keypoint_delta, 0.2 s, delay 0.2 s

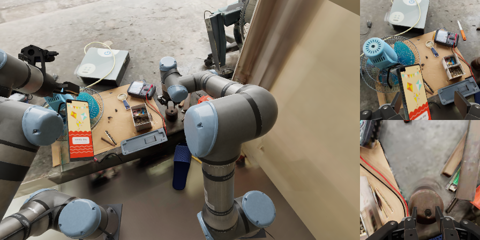R -53 841 672, 0 100 6, 100 0 5, 34. L -414 516 469, -2 88 48, 100 0 4, 87. Camera 938, 0 82 57, 100 0 0

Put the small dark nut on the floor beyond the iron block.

R504503497503499499494499499
